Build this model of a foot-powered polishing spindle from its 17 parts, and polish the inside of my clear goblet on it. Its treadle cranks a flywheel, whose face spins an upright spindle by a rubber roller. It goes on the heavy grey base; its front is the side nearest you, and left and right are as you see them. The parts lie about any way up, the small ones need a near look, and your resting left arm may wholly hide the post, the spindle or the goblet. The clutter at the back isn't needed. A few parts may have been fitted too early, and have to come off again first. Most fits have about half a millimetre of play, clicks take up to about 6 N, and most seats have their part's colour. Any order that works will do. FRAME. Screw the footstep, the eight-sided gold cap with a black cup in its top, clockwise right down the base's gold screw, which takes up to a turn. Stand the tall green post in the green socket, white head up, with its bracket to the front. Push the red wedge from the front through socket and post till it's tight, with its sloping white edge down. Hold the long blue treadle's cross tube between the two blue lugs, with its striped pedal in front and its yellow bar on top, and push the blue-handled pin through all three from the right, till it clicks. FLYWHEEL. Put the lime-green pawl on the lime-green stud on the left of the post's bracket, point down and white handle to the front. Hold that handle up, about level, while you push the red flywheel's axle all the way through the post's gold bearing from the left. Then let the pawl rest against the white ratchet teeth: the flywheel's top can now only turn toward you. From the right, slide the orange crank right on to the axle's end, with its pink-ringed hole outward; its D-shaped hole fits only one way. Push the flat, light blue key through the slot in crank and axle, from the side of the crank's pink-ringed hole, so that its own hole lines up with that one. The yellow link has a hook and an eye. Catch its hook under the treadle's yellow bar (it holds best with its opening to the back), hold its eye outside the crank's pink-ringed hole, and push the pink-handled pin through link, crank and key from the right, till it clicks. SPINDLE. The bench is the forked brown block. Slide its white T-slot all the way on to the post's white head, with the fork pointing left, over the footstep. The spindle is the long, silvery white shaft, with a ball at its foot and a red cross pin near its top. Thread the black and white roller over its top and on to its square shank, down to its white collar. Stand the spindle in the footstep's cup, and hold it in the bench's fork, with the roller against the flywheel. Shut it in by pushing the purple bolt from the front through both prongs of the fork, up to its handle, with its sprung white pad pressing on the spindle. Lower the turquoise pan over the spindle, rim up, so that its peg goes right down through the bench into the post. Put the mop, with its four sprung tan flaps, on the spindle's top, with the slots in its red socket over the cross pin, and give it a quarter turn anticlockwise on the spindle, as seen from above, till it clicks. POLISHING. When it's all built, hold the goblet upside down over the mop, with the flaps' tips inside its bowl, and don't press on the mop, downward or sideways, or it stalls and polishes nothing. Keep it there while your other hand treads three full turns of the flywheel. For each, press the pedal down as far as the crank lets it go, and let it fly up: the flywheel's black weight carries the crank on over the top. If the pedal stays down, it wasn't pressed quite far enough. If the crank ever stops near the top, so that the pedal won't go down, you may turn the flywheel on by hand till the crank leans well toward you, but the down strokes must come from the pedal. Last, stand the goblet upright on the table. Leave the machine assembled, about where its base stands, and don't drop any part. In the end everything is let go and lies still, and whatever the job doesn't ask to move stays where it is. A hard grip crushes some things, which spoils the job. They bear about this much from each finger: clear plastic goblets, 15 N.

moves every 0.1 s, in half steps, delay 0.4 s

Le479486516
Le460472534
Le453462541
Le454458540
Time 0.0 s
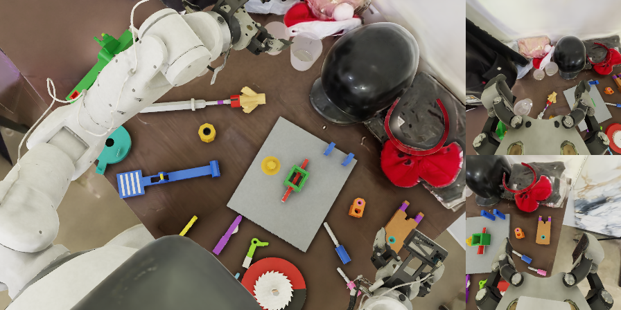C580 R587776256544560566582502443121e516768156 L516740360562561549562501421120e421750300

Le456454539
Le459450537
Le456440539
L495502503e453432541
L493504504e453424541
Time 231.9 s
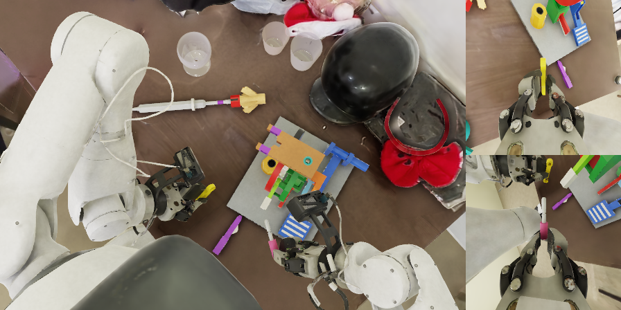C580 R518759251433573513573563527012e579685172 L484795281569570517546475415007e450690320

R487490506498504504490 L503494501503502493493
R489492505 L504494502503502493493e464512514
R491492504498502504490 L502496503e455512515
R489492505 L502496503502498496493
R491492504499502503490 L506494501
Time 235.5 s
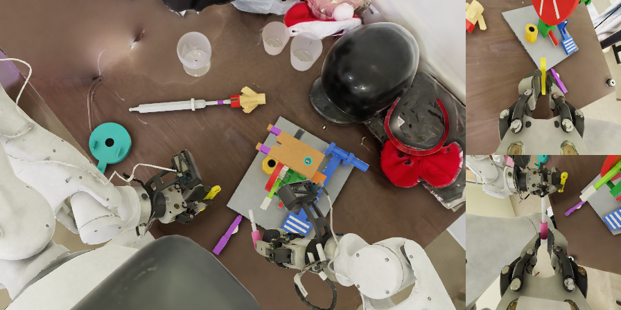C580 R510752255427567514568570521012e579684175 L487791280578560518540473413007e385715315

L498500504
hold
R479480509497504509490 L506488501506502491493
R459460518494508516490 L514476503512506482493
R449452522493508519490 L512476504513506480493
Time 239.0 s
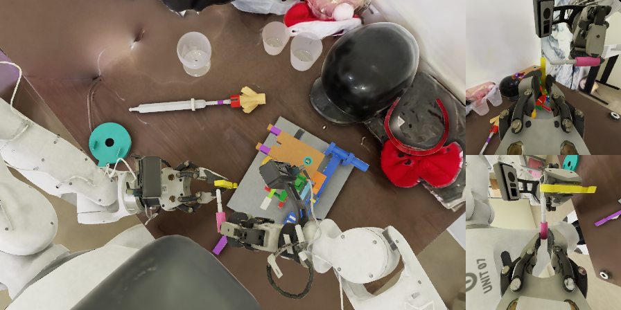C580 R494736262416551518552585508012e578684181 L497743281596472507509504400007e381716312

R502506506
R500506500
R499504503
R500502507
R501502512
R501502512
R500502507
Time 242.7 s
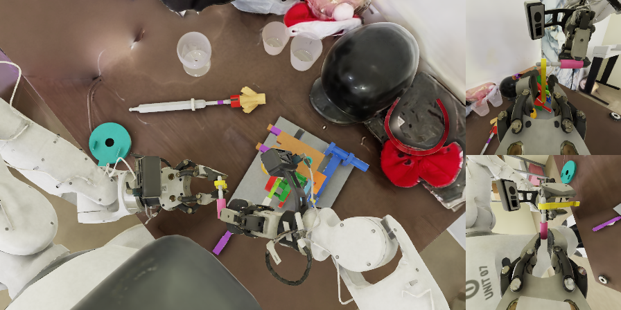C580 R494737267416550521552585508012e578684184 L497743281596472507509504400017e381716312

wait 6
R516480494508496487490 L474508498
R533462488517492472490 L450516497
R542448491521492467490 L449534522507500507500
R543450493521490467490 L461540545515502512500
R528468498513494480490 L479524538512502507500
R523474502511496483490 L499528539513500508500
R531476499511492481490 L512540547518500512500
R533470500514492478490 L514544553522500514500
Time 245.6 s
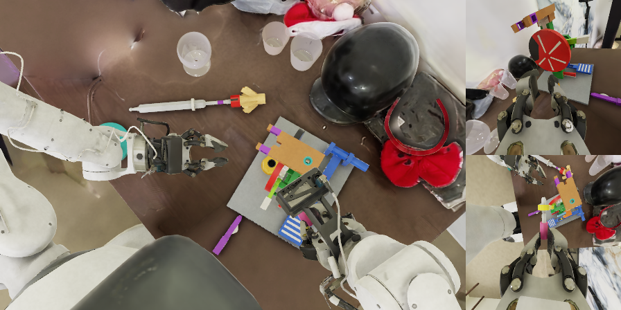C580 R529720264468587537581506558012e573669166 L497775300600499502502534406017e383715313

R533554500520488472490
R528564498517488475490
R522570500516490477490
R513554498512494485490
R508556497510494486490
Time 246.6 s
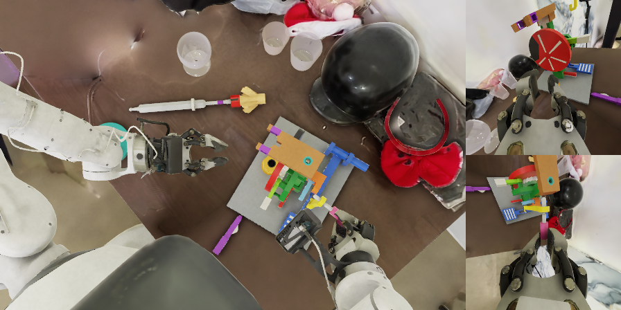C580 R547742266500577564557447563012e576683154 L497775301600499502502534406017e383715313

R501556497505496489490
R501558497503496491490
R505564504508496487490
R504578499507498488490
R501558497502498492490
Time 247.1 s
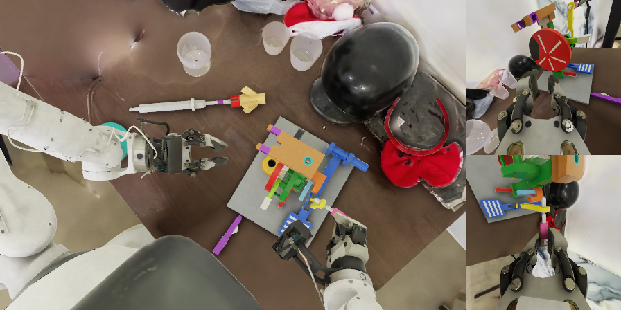C580 R550759267509569572544433559012e577690155 L497775301600499502502534406017e383715313

R499550498500498493490
R502542503504498492490
R502542499503498493490
R502534499502500496490
R500526500502500496490
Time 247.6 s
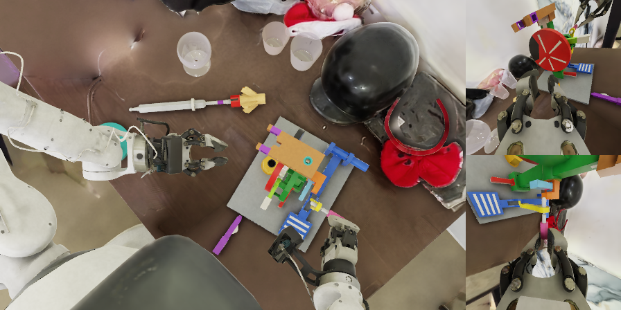C580 R551772268514563576535425556012e579695161 L497775301600499502502534406017e383715313

R500522500
R500520500501500497490
R503516501
R503516501501498497490
R503514501502498496490
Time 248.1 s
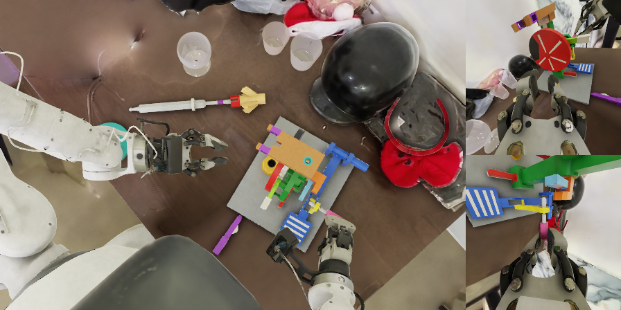C580 R551780269517560578530421554012e580699165 L497775301600499502502534406017e383715313

R501514502
R500508500
hold
hold
hold
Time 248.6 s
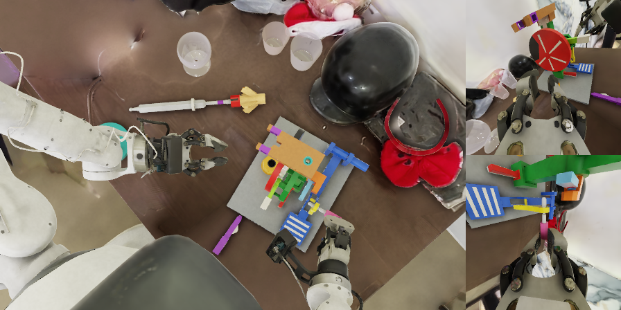C580 R551783269517558579527420553012e580701168 L497775301600499502502534406017e383715313

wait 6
R496504505
R489506509
R493506514
R499504517
R505502518
R505500518
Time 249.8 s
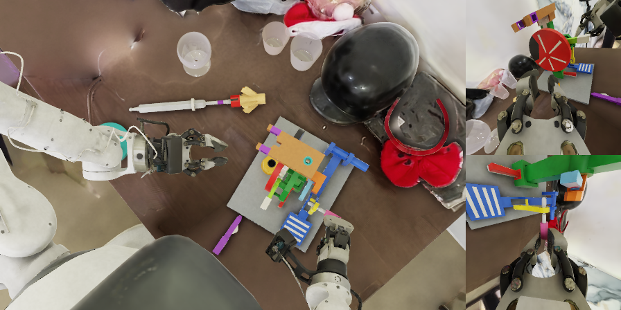C580 R551784269518558579527420553012e580702169 L497775301600499502502534406017e383715313

R508500519
R509498518
R504492509
R501486504
R503484498
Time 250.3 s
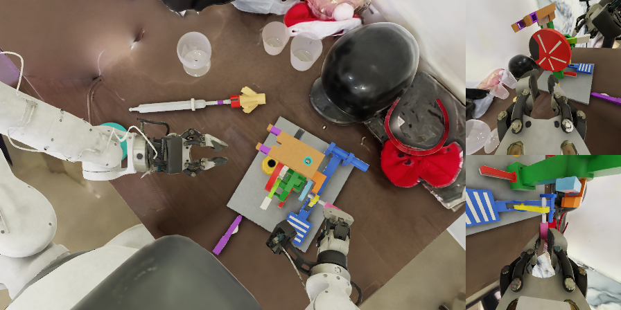C580 R552785274518558579527420553012e580702173 L497775301600499502502534406017e383715313

R510488493
R513490491
R513492491
R511484495
R507478500
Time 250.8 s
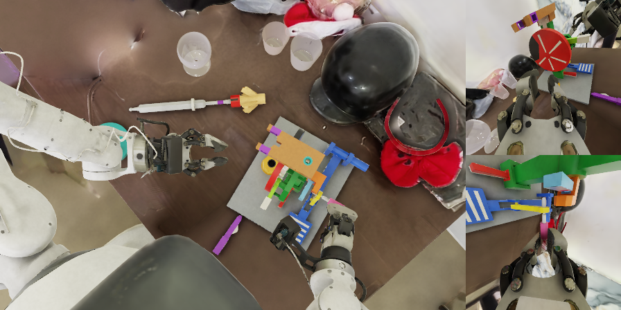C580 R554783275518558579527420553012e580701172 L497775301600499502502534406017e383715313

R506470506
R507466507
R506476506
R502490503
hold
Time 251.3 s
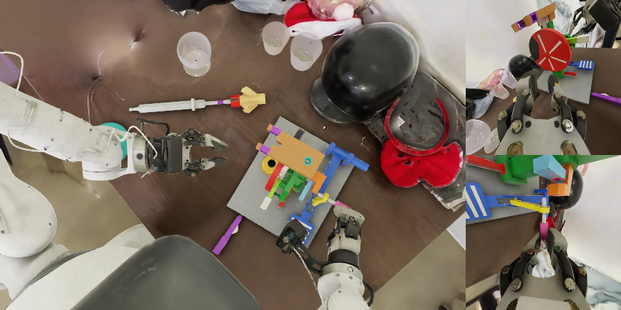C580 R556780273517559579527420553012e580699168 L497775301600499502502534406017e383715313

hold
R500498500499502498490
R500496500498504497490
hold
hold
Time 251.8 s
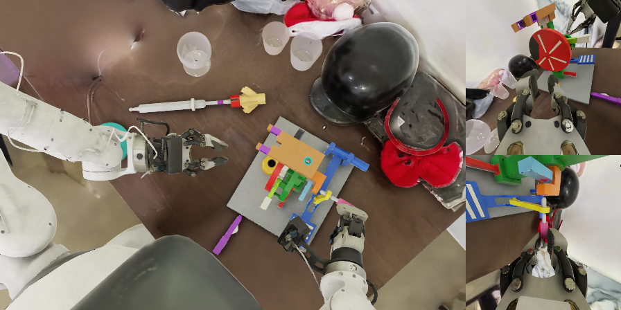C580 R556776274517558579527420553012e580697167 L497775301600499502502534406017e383715313

R498500501
R495500503
R492500506
R489502505
R491502504
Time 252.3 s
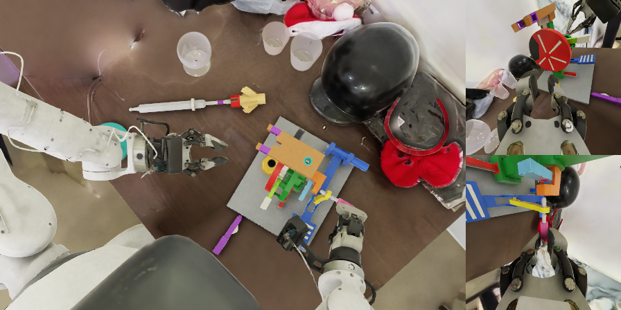C580 R556776274519559579527420553012e580697168 L497775301600499502502534406017e383715313

R494502502
hold
hold
R492500506
R487502509
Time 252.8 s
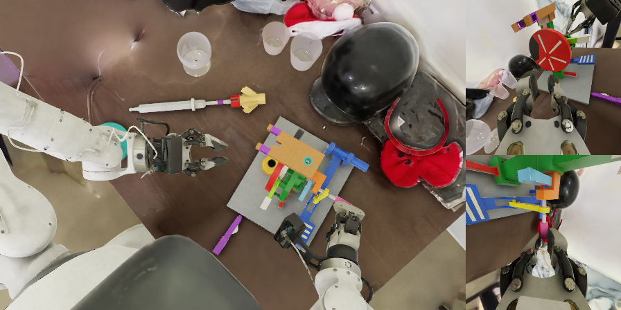C580 R555776275520559578527420553012e580697170 L497775301600499502502534406017e383715313

R485502510501498502490
R489502505
R491502504
R489500505
R489500505
R489500505
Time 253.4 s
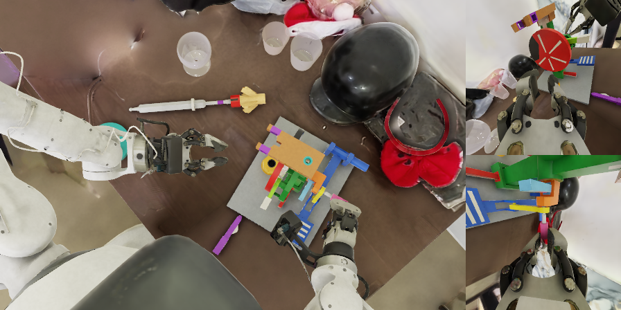C580 R553776276519559579527420553012e580698172 L497775301600499502502534406017e383715313

R491500504
R494500502
hold
hold
R493502504
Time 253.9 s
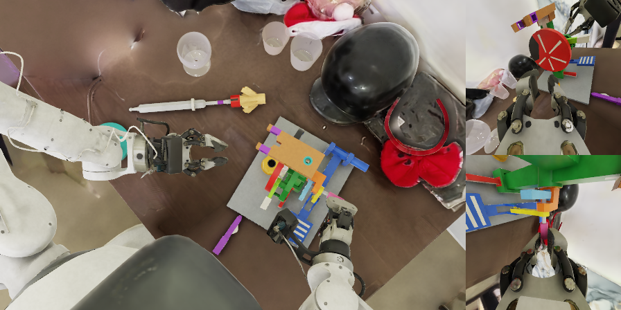C580 R552776278519559579527420553012e580698174 L497775301600499502502534406017e383715313

R490502507502502503490
R492502506
R495500503
R492500506
R491500504
R492498503
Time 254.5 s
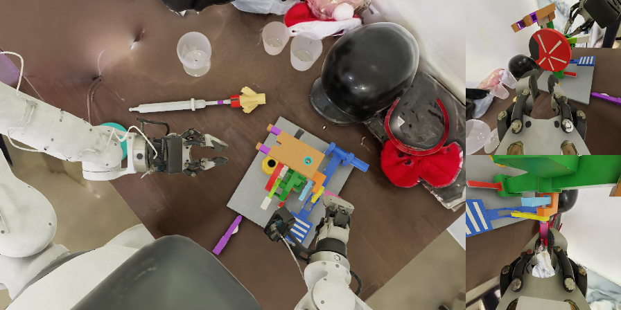C580 R550776278519558579529420552012e580699175 L497775301600499502502534406017e383715313

R492498503
R492498503
R492498503
R491498501
R491498501
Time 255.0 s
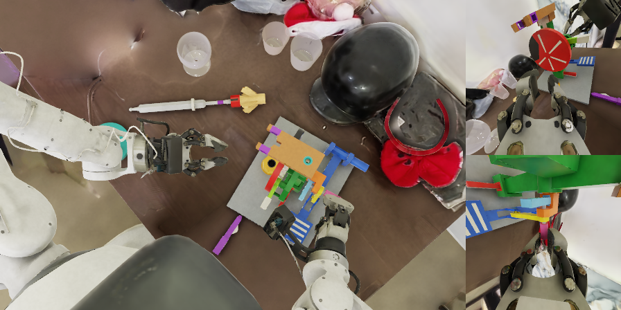C580 R550777279520558579529420552012e580699177 L497775301600499502502534406017e383715313

R492498503
R492498503
R492498503
R492498503
R492498503
R492498503
R492498503
R491500504499500498490
R491500504
R491500504
R492498503
R492498503
R492498503
R492498503
R492498503
R491498501
R491498501
R492498503
R492498503
R491498501
R491498501
R496498501
R501498497
R504498495
R507500493
R507500493
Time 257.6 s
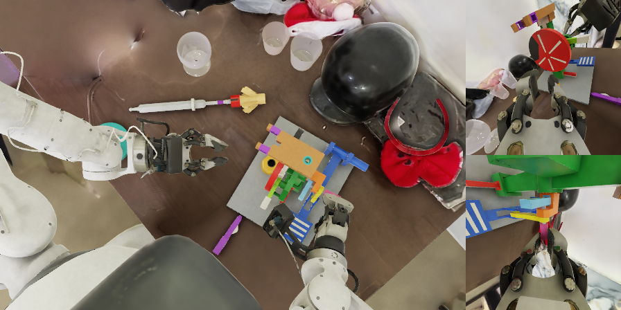C580 R550777279522559578529420552012e580699178 L497775301600499502502534406017e383715313

R507500496
R503500498
R503502498
R503502498
R503502498
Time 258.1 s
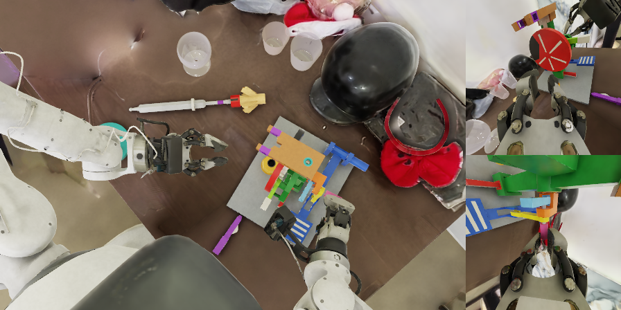C580 R551777278520558579529420552012e580699176 L497775301600499502502534406017e383715313

R503502498
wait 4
R497500499500502500490
R496500501499504498490
R491500501499504498490
R488498503500504500490
R489500502
R491500501
R496500501
R496500501
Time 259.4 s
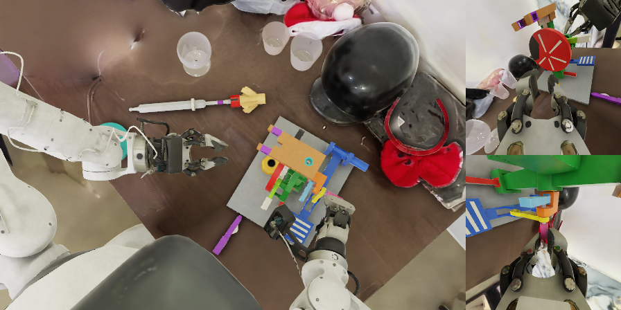C580 R551777278524559577529420552012e580699177 L497775301600499502502534406017e383715313

R496500501
R496500501
R497500502
R497500502
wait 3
R503500498
R507500496
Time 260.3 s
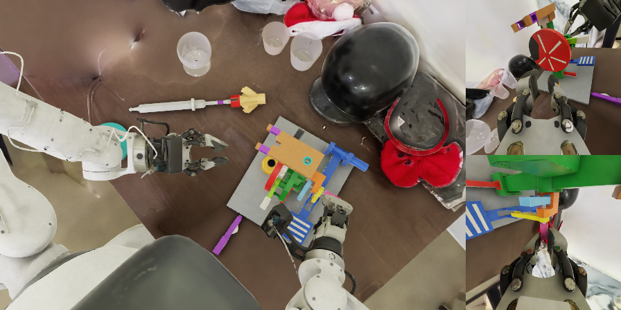C580 R550777278524559577529420552012e580699178 L497775301600499502502534406017e383715313

R507500496
R505500497
hold
hold
hold
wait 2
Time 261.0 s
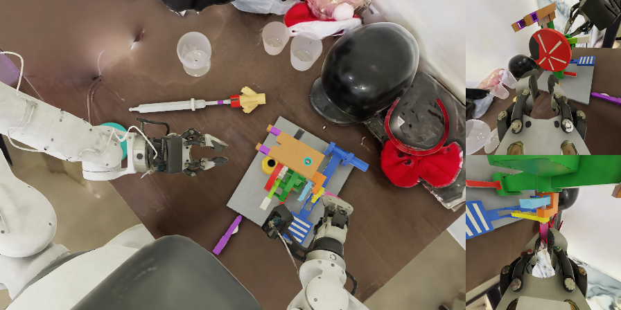C580 R550777278523559578530420552012e580699178 L497775301600499502502534406017e383715313

hold
hold
R496500505
R493500507499502498490
R492498506
R495500503
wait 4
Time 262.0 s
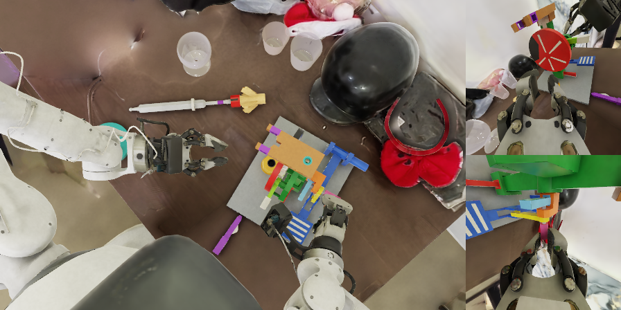C580 R550777278525559577529420552012e580699179 L497775301600499502502534406017e383715313

R502500499
R507500496
R507500496
R505500497
hold
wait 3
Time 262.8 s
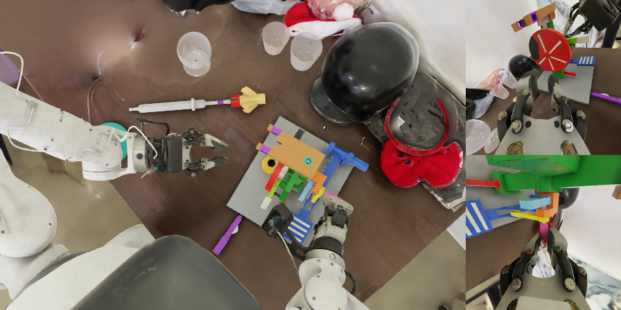C580 R550777278525559577530420552012e580699179 L497775301600499502502534406017e383715313

hold
hold
R497500502
R492502506499502498490
R492502503
R494502502
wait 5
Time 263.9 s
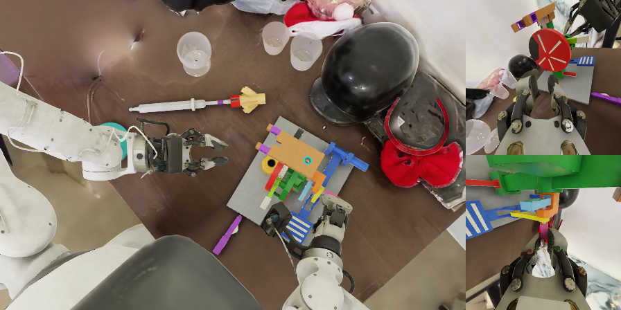C580 R550777278526559577529420552012e580699180 L497775301600499502502534406017e383715313

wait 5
R503500498
R507500496
R508500497
R508500497
R506498498
R506498498
R504498499
R504500499
hold
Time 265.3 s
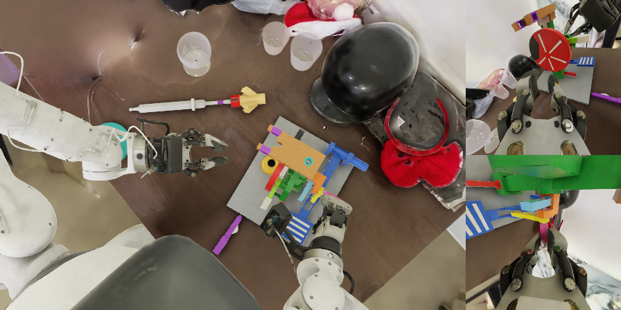C580 R550777278525559577530420552012e580700180 L497775301600499502502534406017e383715313

hold
R498498501
R493498504500504500490
R493498504
R492500503
R497500502
R497500502
R497500502
R497500502
hold
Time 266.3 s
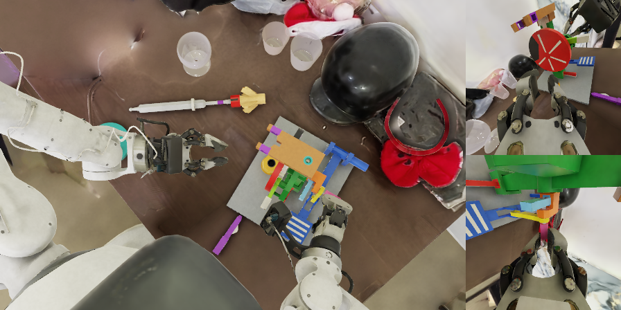C580 R550777278527559576530420552012e580700181 L497775301600499502502534406017e383715313

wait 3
R497500502
R495500503
R495500503
R497500502501498502490
hold
R498500501
hold
R497500499
R497500499
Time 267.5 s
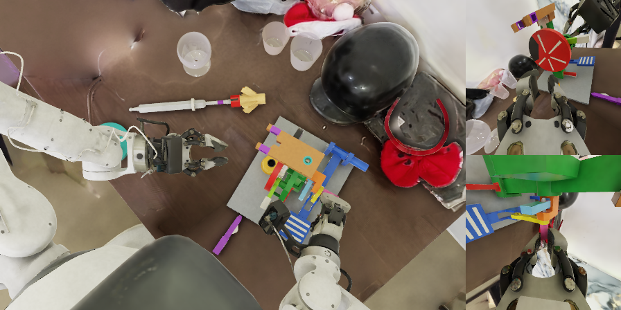C580 R549777279526559576530420551012e579700181 L497775301600499502502534406017e383715313

R497500502
hold
hold
hold
hold
